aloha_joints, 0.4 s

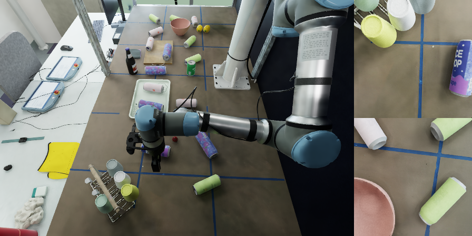R joints 86 -91 102 -104 135 -6, 455 -759 218, -10 1 -100, 12 -99 -2, 88. L joints -91 -89 -99 -80 -135 0, 471 812 258, -3 1 -100, 2 -100 -1, 88. Camera 379 1110 1009, 2 -57 -82, -100 -3 -1
[-1.593, -1.547, -1.733, -1.404, -2.361, 0.004, 1.00, 1.508, -1.588, 1.781, -1.811, 2.354, -0.105, 1.00]

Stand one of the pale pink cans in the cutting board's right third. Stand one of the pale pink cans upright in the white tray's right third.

[-1.472, -1.575, -1.787, -1.430, -2.358, -0.151, 1.00, 1.487, -1.658, 1.804, -1.761, 2.350, 0.033, 1.00]
